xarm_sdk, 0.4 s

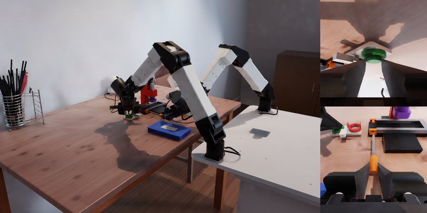R 365 86 17, 85 -8 -52, -9 -100 0, 15. L 507 180 28, 46 -53 -71, 74 68 -3, 24. Camera -343 1109 502, 55 -77 -33, -81 -58 1
right.set_servo_cartesian([364.8, 85.9, 17.0, 179.5, -58.8, -4.5])
right.set_gripper_position(143)
left.set_servo_cartesian([506.5, 179.9, 27.6, -177.9, 44.3, 134.1])
left.set_gripper_position(231)

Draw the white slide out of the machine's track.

right.set_servo_cartesian([364.8, 86.0, 16.9, 179.6, -58.8, -4.5])
right.set_gripper_position(0)
left.set_servo_cartesian([513.0, 176.5, 58.8, -179.1, 47.2, 131.4])
left.set_gripper_position(0)
